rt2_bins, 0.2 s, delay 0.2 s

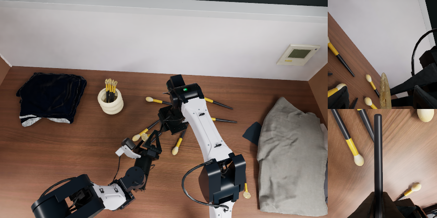R 375 -46 161, -10 36 -93, -85 -51 -11, 6. L 345 1 169, 98 -18 1, -9 -46 88, 63. Camera 65 -45 903, 47 0 -88, 5 -100 2

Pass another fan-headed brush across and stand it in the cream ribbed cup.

0 128 128 128 128 128 128 255 128 128 128 128 128 128 214
